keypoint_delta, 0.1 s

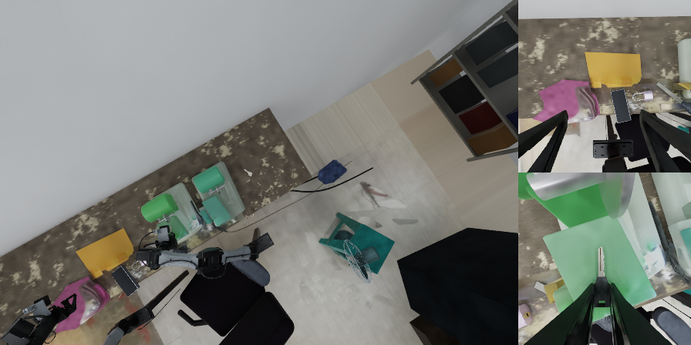R -485 1296 -171, -7 91 41, 98 -2 21, 23. L -885 1104 -440, -22 89 40, 87 -1 49, 98. Camera 1419, 0 99 14, 100 0 0

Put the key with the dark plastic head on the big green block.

R504501500522500504477501495 L500500500
